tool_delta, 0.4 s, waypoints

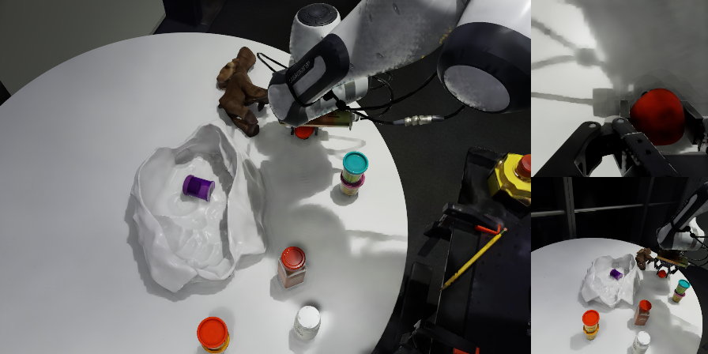R 88 956 662, 0 100 -1, -100 0 3, 45. Camera 972, 0 87 49, 100 0 0

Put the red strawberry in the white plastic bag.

R512508432500500483459
